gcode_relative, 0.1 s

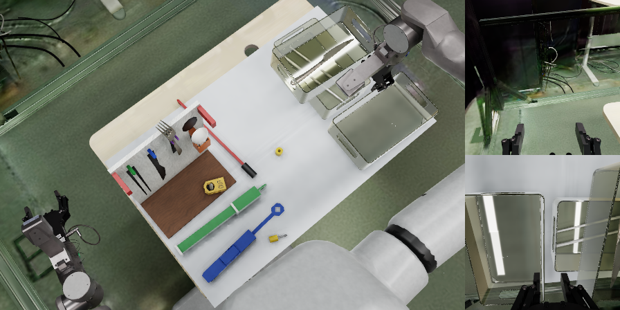R 286 -570 177, 3 -3 -100, 100 -8 3, 28. L 577 246 120, 95 -13 -27, -14 -99 -3, 70. Camera 109 34 1206, 23 -20 -95, -64 -77 0

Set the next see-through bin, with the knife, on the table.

T1 G91 G1 X9.7 Y2.4 Z4.0 A-0.8 B-0.3 C0.0 S27.7
